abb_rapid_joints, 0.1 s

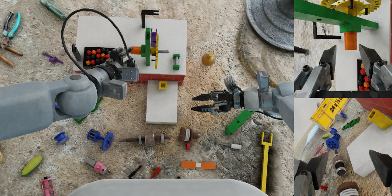R joints -25 56 -64 30 83 11 -83, 372 -148 122, -2 97 -25, 71 -16 -68, 62. L joints 5 -39 69 -109 -6 35 -1, 496 58 257, 64 -40 -66, -71 4 -71, 34. Camera 104 12 1201, 26 0 -97, -1 -100 0
T_ROB_R: MoveAbsJ [-24.5,56.4,-64.4,29.7,83.3,10.7,-83.1], vmax, fine, tool0;
T_ROB_R: g_MoveTo 62.5;
T_ROB_L: MoveAbsJ [5.1,-39.1,69.5,-108.6,-6.2,34.5,-0.6], vmax, fine, tool0;
T_ROB_L: g_MoveTo 34.3;

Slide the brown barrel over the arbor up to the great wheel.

T_ROB_R: MoveAbsJ [-24.1,54.1,-66.8,32.3,78.3,18.2,-80.1], vmax, fine, tool0;
T_ROB_R: g_MoveTo 62.0;
T_ROB_L: g_MoveTo 35.4;
